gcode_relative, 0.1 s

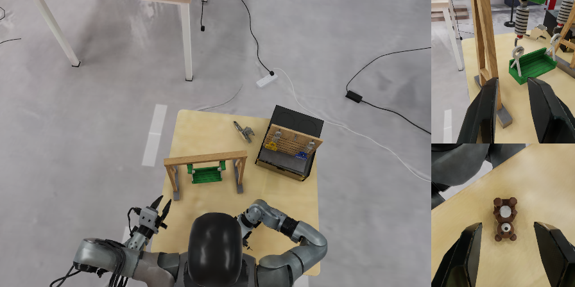R 108 -44 46, -50 48 -72, 67 74 2, 44. L 205 183 161, 91 -38 -18, -38 -92 0, 26. Camera 9 22 1073, 42 1 -91, 7 -100 2

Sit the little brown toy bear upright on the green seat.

T1 G91 G1 X-1.1 Y-0.1 Z-0.3 A-0.4 B0.1 C0.4 S44.4
T2 G91 G1 X0.0 Y0.0 Z0.0 A0.0 B0.0 C0.0 S26.0
